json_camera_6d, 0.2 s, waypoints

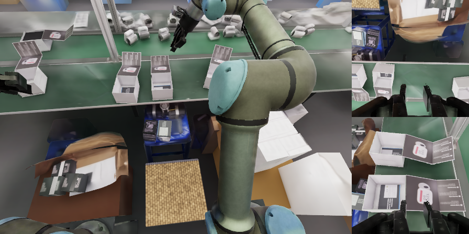R -13 -356 799, -50 49 71, -10 -85 51, 30. L -401 -71 403, -9 4 100, -99 9 -9, 29. Camera 737, 4 -52 -86
{"right": {"position": [-0.013, -0.356, 0.799], "rotation": [-0.857, -0.186, -0.480, -0.101, -0.854, 0.511], "gripper": 0.030}, "left": {"position": [-0.401, -0.071, 0.403], "rotation": [0.098, 0.995, -0.034, -0.991, 0.095, -0.091], "gripper": 0.029}}

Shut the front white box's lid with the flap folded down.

{"right": {"position": [-0.013, -0.351, 0.815], "rotation": [-0.843, -0.201, -0.499, -0.102, -0.851, 0.515], "gripper": 0.030}, "left": {"position": [-0.401, -0.071, 0.403], "rotation": [0.098, 0.995, -0.034, -0.991, 0.095, -0.091], "gripper": 0.030}}
